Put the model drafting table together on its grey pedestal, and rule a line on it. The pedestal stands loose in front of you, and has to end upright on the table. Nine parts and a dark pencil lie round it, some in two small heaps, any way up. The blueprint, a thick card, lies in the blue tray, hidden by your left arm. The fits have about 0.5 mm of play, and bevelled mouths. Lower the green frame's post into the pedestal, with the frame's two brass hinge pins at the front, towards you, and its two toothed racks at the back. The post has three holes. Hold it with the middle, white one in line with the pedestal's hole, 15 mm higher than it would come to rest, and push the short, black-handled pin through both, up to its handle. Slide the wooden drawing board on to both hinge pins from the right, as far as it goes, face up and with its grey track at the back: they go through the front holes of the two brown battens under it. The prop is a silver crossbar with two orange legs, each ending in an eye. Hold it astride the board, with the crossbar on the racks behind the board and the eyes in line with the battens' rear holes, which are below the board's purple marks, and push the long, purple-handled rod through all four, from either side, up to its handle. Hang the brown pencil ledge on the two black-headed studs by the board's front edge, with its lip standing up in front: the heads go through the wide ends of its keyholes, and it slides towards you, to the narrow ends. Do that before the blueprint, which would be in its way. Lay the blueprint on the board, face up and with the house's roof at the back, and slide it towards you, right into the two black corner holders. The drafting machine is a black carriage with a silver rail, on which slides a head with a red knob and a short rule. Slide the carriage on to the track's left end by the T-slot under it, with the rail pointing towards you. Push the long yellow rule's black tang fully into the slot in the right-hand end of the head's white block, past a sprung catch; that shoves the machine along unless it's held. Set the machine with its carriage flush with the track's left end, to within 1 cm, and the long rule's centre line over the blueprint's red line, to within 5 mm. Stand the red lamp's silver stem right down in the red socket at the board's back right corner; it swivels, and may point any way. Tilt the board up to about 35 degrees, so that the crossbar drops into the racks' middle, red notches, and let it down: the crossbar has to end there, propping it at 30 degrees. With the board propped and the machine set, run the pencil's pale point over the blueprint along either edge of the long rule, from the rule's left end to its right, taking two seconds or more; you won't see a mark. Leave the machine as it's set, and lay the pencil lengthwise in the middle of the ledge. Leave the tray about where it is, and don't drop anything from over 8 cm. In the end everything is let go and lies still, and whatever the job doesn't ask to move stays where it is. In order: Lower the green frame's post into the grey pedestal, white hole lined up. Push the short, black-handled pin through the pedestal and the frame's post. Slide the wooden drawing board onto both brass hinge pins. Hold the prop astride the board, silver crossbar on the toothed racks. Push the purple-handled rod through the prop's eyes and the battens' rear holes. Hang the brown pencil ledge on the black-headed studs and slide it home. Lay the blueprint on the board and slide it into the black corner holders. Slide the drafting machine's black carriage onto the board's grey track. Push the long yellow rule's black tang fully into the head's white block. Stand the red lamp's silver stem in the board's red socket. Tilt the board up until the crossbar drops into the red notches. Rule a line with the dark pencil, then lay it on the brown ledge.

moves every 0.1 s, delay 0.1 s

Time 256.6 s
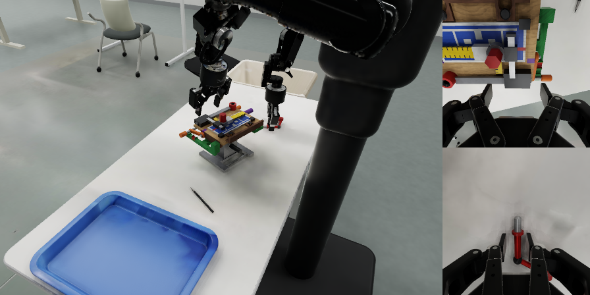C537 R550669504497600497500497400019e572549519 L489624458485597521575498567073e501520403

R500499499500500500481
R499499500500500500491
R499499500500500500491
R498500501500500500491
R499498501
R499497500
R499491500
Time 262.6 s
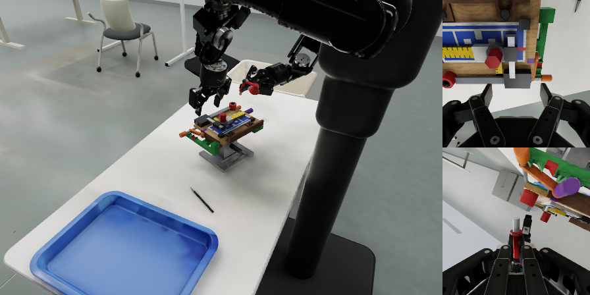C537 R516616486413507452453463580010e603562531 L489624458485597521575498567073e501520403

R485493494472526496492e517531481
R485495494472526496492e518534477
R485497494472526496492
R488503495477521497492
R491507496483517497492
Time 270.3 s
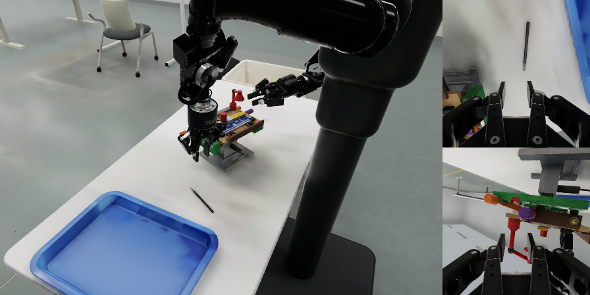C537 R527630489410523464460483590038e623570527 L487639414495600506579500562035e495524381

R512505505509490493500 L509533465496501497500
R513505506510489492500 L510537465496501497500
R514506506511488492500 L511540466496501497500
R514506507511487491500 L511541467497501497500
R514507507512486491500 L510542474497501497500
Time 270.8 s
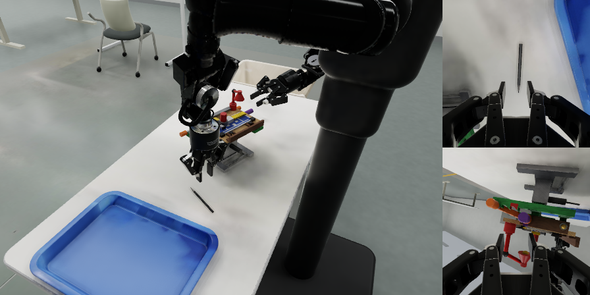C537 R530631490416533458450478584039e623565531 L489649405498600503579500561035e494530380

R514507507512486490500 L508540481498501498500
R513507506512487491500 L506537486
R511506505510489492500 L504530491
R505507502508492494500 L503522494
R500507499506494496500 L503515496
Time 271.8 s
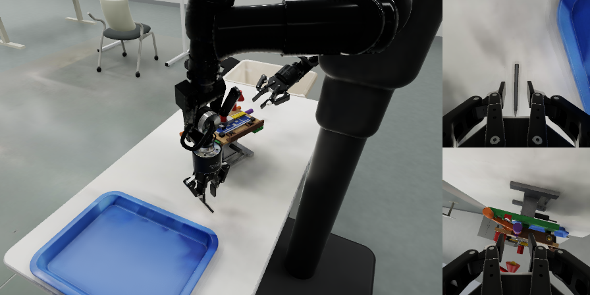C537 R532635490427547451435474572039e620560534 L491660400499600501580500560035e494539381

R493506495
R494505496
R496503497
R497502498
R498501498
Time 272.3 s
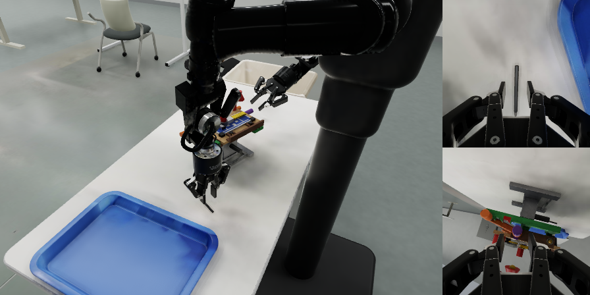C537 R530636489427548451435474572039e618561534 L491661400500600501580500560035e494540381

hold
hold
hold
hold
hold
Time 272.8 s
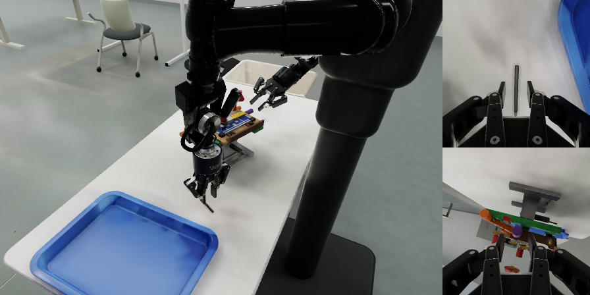C537 R530636489427548451435474571039e618562534 L491661400500600501580500560035e494540381

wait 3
R499501500 L499502500
R497502499 L500504499
R496503498 L500506499
R496503497 L500507500
R495503497 L501509500
R494503496 L501510500500500499500
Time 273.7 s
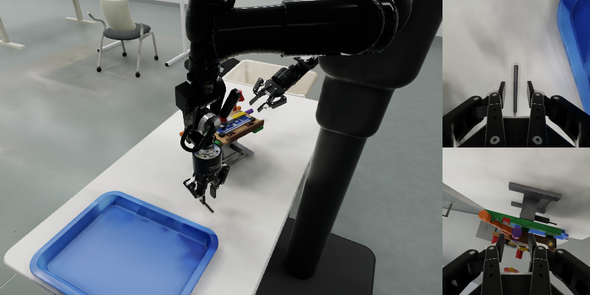C537 R529637488427548451435474571039e617562533 L491662400499600501580500560035e494540381

R494504496 L501510500
R494504496 L501510500
R494504496 L502510500
R494504496 L502510500
R493504496 L502510500
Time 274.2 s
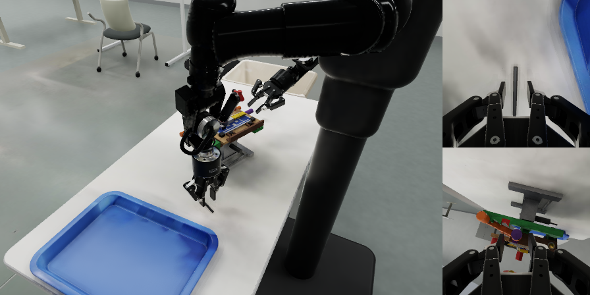C537 R528638487427548451435474571039e616564532 L491664400500600501580500561035e494543382

R494504496 L502510501499501499500
R494504496 L501510501
R494504496 L501510501
R494504496 L502510500
R494504496 L502510500
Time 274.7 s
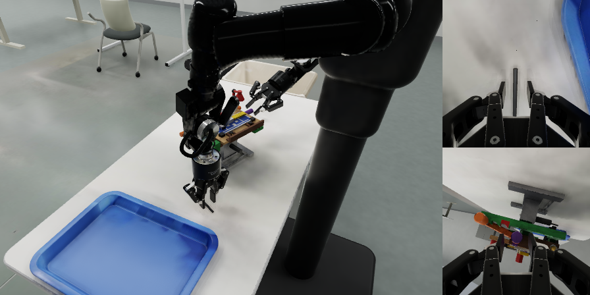C537 R526639486427548451435474571039e614565531 L491666400500600500580500560035e494545383

R494504496 L502509500
R494504496 L502508500
R495503497 L502506500
R496503498 L502505500
R497502498 L502505500
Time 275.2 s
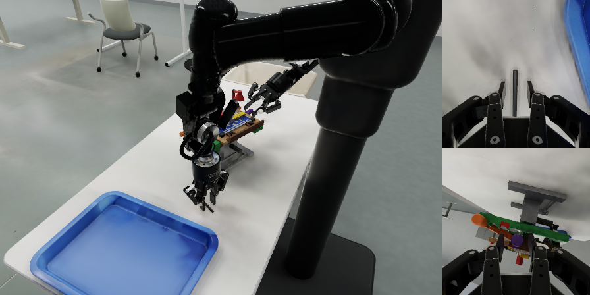C537 R524640485427548451435474571039e613566530 L491668400500600500580500560035e495546383

R498502498 L502505501
R499501499 L502505501
L501504501
L501503500
hold
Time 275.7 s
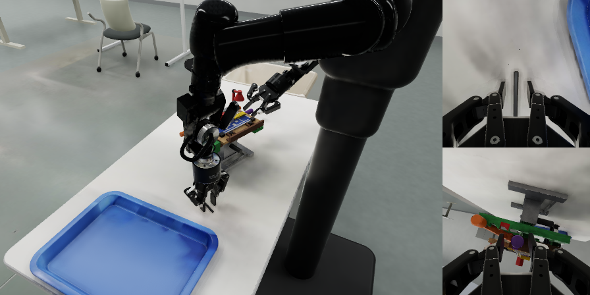C537 R524640485427548451435474571039e612566530 L491669400500600500580500560035e495548383

hold
hold
hold
hold
R500500500500500500462 L500499500500500500465
R500500500500500500462 L500499500500500500465
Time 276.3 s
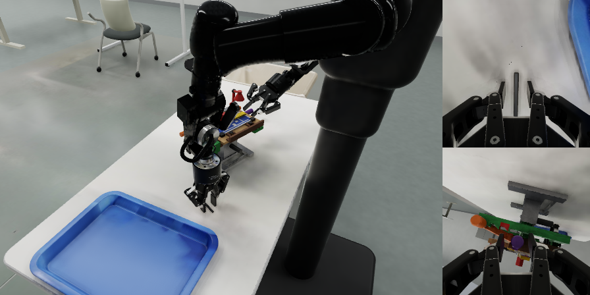C537 R524641485427548451435474571021e612566530 L490669399500600500580500560014e495548383

R500500500500500500475 L502497501500500499479
R500500500500500500484 L501496500500499499495
R500500500500500500484 L500496500500499500495
R500500500500500500484 L499497500500499500495
L499496501
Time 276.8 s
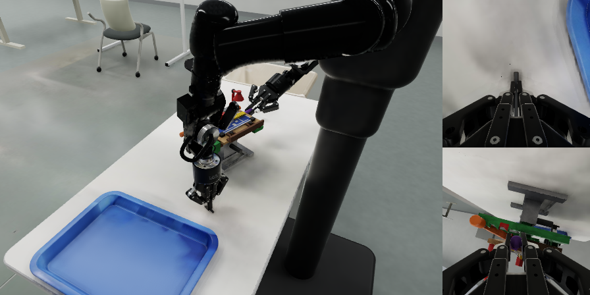C537 R524641485427548451435474571017e612566530 L491669399501600500580499560006e495547383

L498495500
L498490500
L498486500
L499485500
L499484500
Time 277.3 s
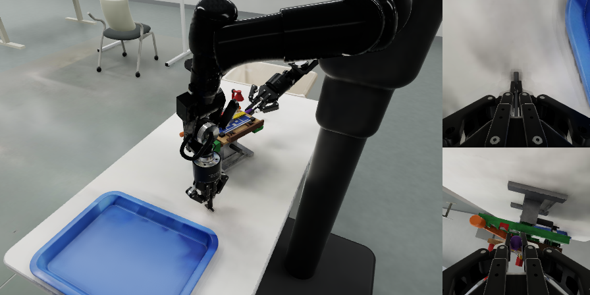C537 R524641485427548451435474571017e612566530 L491667400501600500580499560006e494546383

L499485500
L499486500
L498487499
L498488499
L498489499
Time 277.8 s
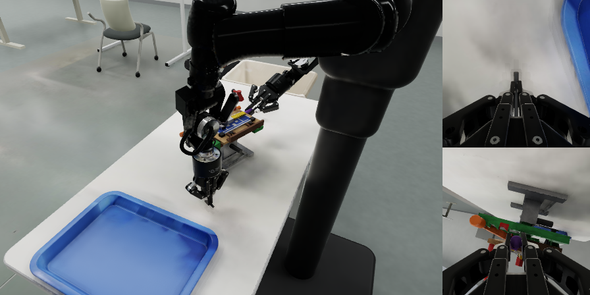C537 R524641485427548451435474571017e612566530 L491664400501600500580499560006e494543382

L499490499
L499492499
L499494499
L499495499
L499497499
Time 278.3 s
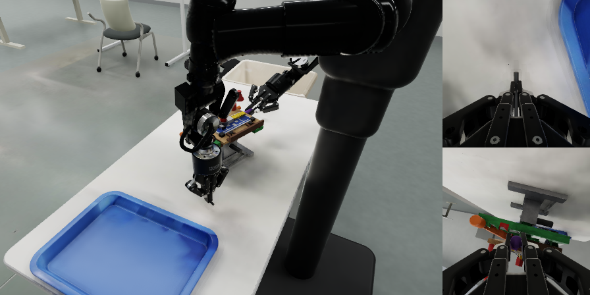C537 R524641485427548451435474571017e612566530 L491661400501600500580499560006e494541381

L499498499
L499499499
hold
hold
hold
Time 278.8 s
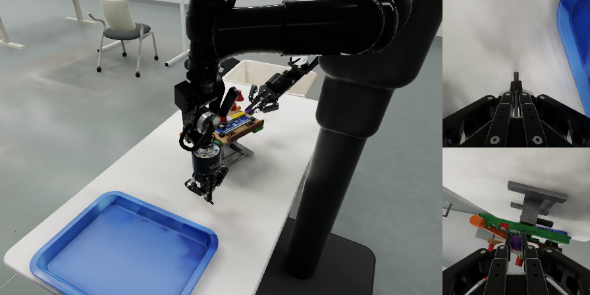C537 R524641485427548451435474571017e612566530 L491660400501600500580500561006e494538381

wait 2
L501489501
L503477503
R500499500 L509465508501500498495
R500498500 L514456512501499496495
R500498500 L516456514501499495495
R500496500 L519453518501499495495
R500494500 L522451520501499494495
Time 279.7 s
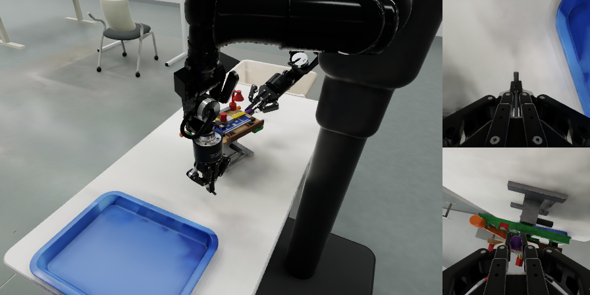C537 R524641485427548451435474571017e612566530 L494650402503600500579497561006e494531380

R500493500 L524449521501498494495
R500491500 L526447523501498493495
R500490500 L527446524501498493495
R500489500 L528447524501498493495
R500487499 L529447525501498493495
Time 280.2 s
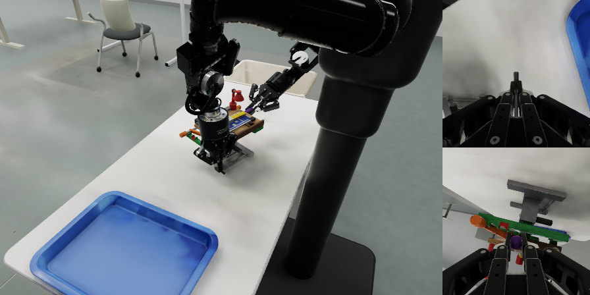C537 R524639485428549451434474571017e613565531 L500636408510600501577492563006e496520379

R500486499 L530447526502498492495
R500485498 L530447526502499492495e511469496
R501485498 L531448527502499492495
R501485497 L532448527501499492495
R502485497 L532449527501498492495
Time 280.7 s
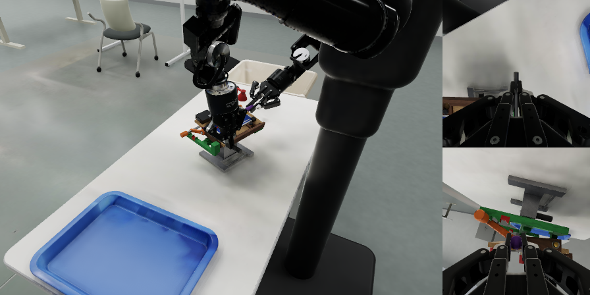C537 R525636484428549451435474571017e614564532 L508622415517599502575486565006e499511379

R502486497 L534450528501498491495
R502487496 L535451529501498491495
R502487496 L536453530502498491495
R502488496 L535456529502498491495
R502490496 L534460528501499491495
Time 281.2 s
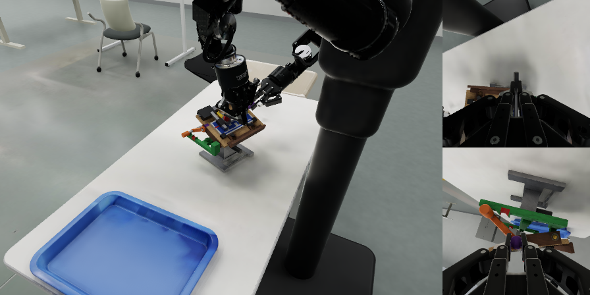C537 R526633483427549451435474571017e615562533 L518607424526597504571478567006e503503381

R502491497 L530465525501499492495
R502492497 L527470522501499493495
R501493498 L519478517501499495495
R501494498 L517482515501499496495
R501495498 L514485513501499496495
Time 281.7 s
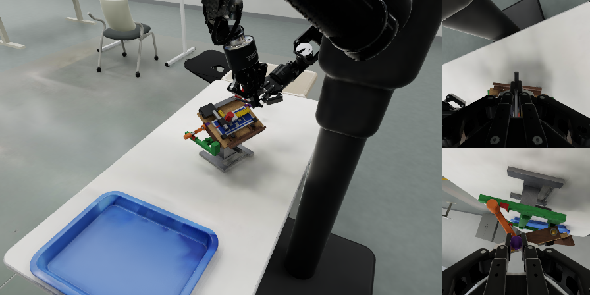C537 R526631483427549451435474571017e616561534 L524600429531595505569474567006e506499383

R501496498 L513488511501500497495
R500496498 L511490510
R500497499 L510491509500500498495
R500497499 L508492508
R500497499 L507493507500500498495
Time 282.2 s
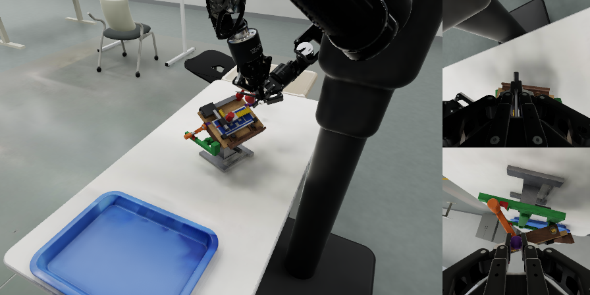C537 R526631483427549451435474571017e616561534 L527597432534594506568471568006e507497385

R500497499 L507494507
R500497499 L506495506
R500498499 L505496505
L503497503
L502498503
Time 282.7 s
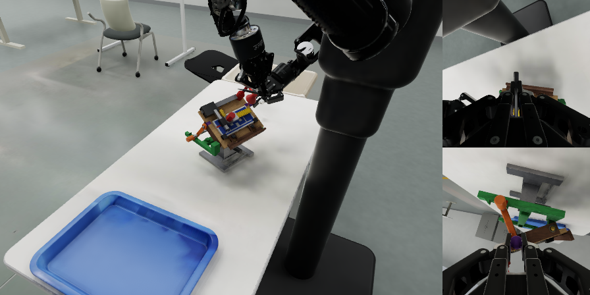C537 R526630482427548451435474571017e616560534 L529595433535594506567471568006e508496386

L501499502
L501499502
hold
hold
hold
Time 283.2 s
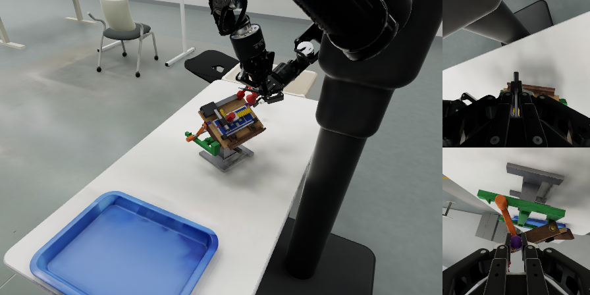C537 R526630482427548451435474571017e616560534 L529595433535593506567470568006e508496387

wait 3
R499500500
R499500499
R498500498
R497500497
R496500496
R496499496
R496499496
R500500500
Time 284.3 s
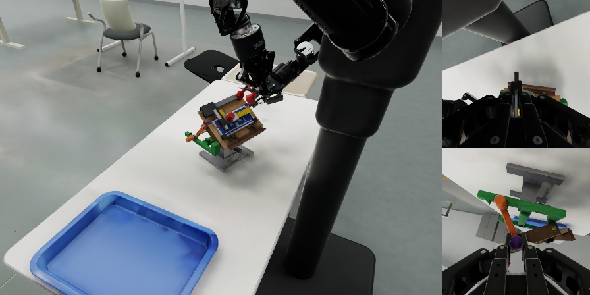C537 R526630482427548451435474571017e616561534 L529595434535593506568470568006e508496387

R500500500
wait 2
R500501501
R499501502
R499501501500500500525
R499501501500500500525
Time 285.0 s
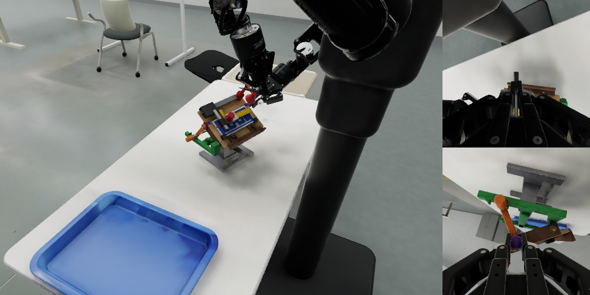C537 R526630482427548451435474571029e616561534 L529595434535594506568470568006e508496387

R499501500500500500519
hold
hold
hold
hold
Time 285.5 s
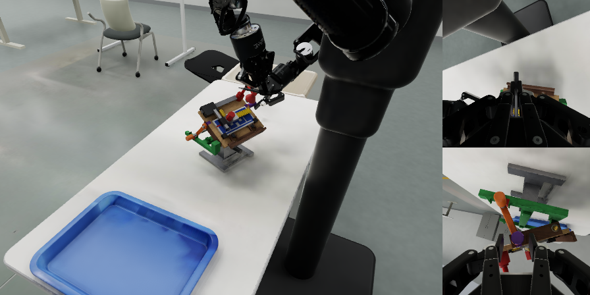C537 R526630482427548451435474571040e617560534 L529595433535594506568471568006e508496387

R506496504
R511493507
R514490509
R513491508
R514492508
R513493508
R513494507
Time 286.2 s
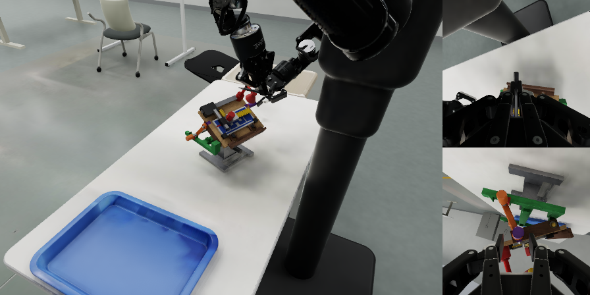C537 R528628484427548451435474571040e619558536 L529595433535594506568471568006e508496387

R512494507
R511495506
R510495506
R509495505
R509496505
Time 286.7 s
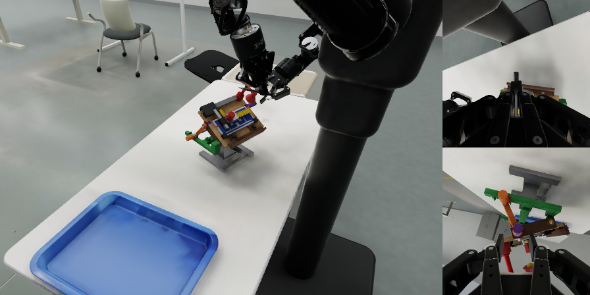C537 R531626486427548451435474571040e621556537 L529595433535594506568471568006e508496387

R507497504
R506498503
R505499502
R504499501
R503499501
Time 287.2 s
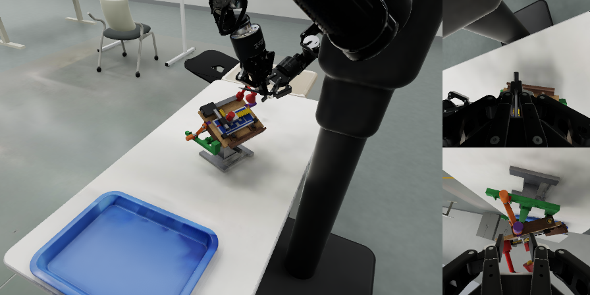C537 R532626487427548451435474571040e622555537 L529595433535594506568471568006e508496387

R503500500
R502500500
hold
hold
hold
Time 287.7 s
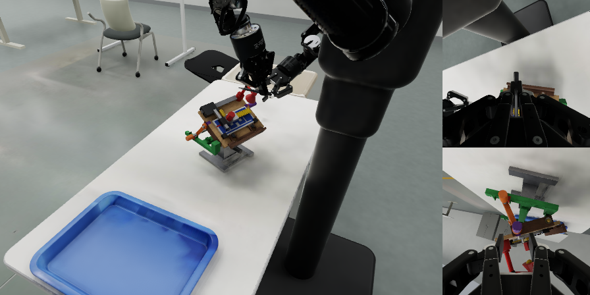C537 R533626487427548451435474571040e622555537 L529595433535594506568471568006e508497387

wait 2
L501512501501498496495
L502524503502497493495
L505538503502497489495
L507547504503496487495
L509548503503496487495
L512549502503496487495
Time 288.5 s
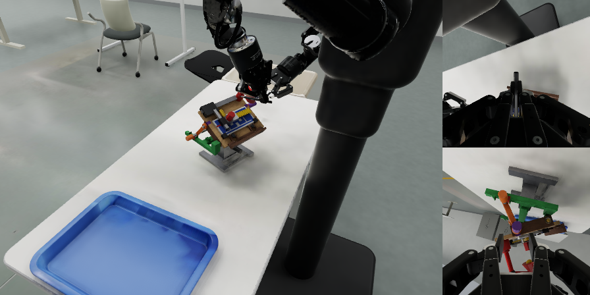C537 R533626487427548451435474571040e622555537 L531605434544589509562462569006e502506388

L513546500503497488495
L513543500502497489495
L512538499502498490495
L510529499502498493495
L504522503501499495495
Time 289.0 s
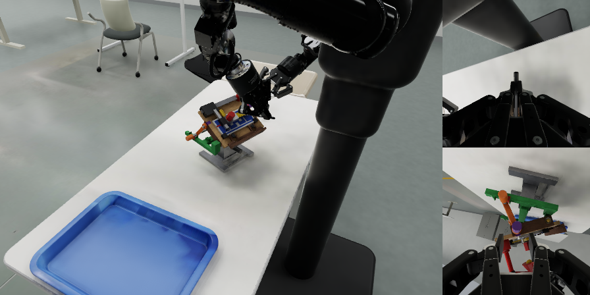C537 R533626487427548451435474571040e622555537 L534616434553584512555455570006e497517389

L499516506501499497495
L496512508
L494509508
L494507508
L494506508
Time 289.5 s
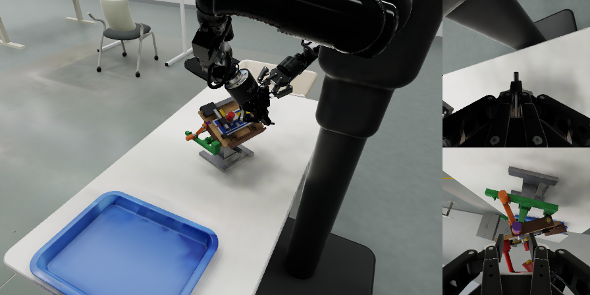C537 R533626487427548451435474571040e622555537 L534620435555583513554454571006e496522390

L494505508
L493505508
L494504507
L496503505
L497501504
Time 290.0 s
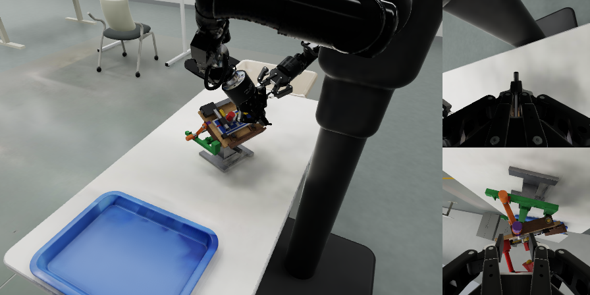C537 R533626487427548451435474571040e622555537 L532621437555583513554454571006e496524391

L498501503
L498500502
L499500502
hold
hold
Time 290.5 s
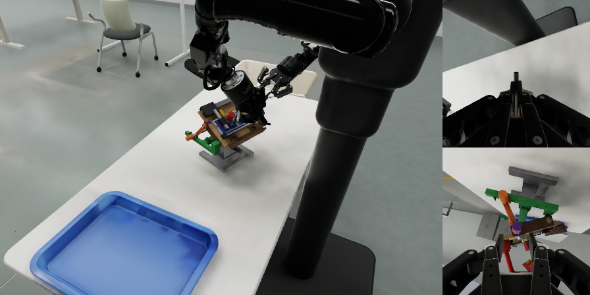C537 R533626487427548451435474571040e622555537 L532621438555583513554454570006e496524392

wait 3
L499500500
L498501501
L497502503
L496502504
L496502504
L495502504
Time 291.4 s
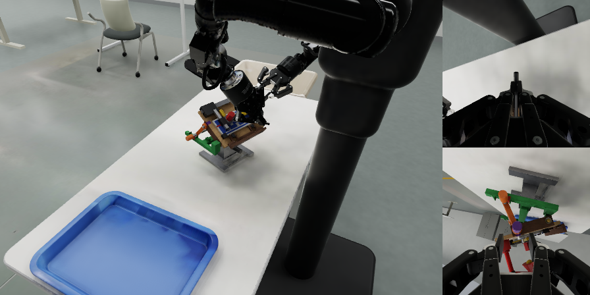C537 R533626487427548451435474571040e622555537 L531622439555583513554453570006e496525392

L496503504
L497503503
L498503502
L498503502
L498503502
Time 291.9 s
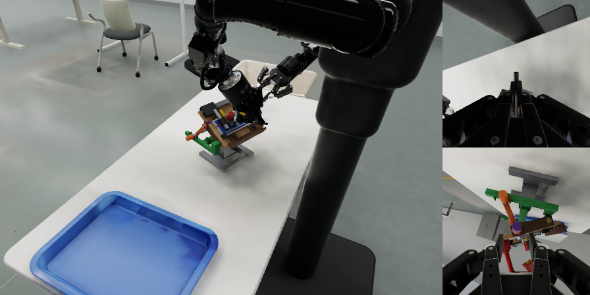C537 R533626487427548451435474571040e622555537 L530622439555583513554453570006e496526393

L498503501
L499503501
L499503501
L499503501
L499503501e502500506
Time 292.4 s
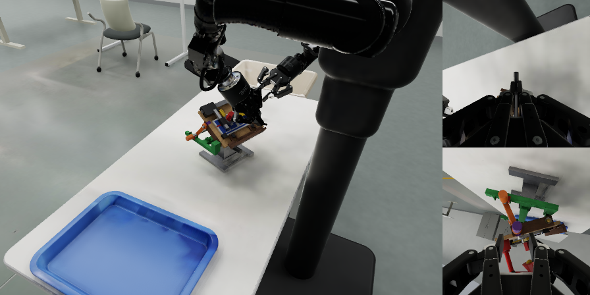C537 R533626487427548451435474571040e622555537 L530623440555583513554453570006e496526394

L500500500
hold
hold
hold
L499500500
